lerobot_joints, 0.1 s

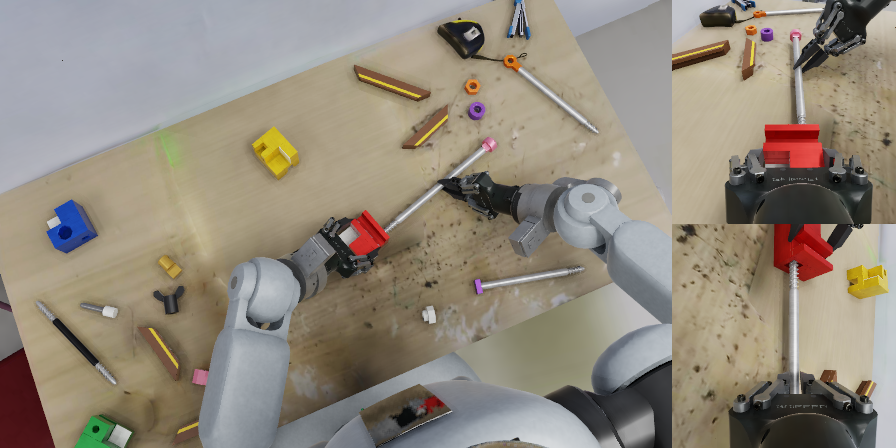R joints -92 44 20 96 -49 17 -18, 375 -283 28, 60 43 -68, 67 19 72, 13. L joints 69 -78 1 -93 23 30 49, 349 -111 38, 19 -68 -71, -96 -27 0, 66. Camera 145 41 1239, 20 -9 -98, -42 -91 0
{"right_j1.pos": -92.1, "right_j2.pos": 43.5, "right_j3.pos": 20.4, "right_j4.pos": 96.3, "right_j5.pos": -48.9, "right_j6.pos": 17.4, "right_j7.pos": -17.6, "right_grip.pos": 13, "left_j1.pos": 69.0, "left_j2.pos": -78.1, "left_j3.pos": 0.8, "left_j4.pos": -93.3, "left_j5.pos": 23.3, "left_j6.pos": 30.2, "left_j7.pos": 49.3, "left_grip.pos": 65}

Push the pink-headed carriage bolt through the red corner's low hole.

{"right_j1.pos": -92.5, "right_j2.pos": 44.4, "right_j3.pos": 19.7, "right_j4.pos": 97.8, "right_j5.pos": -49.6, "right_j6.pos": 16.0, "right_j7.pos": -18.0, "right_grip.pos": 0, "left_j1.pos": 69.0, "left_j2.pos": -78.1, "left_j3.pos": 0.8, "left_j4.pos": -93.3, "left_j5.pos": 23.3, "left_j6.pos": 30.2, "left_j7.pos": 49.3, "left_grip.pos": 25}
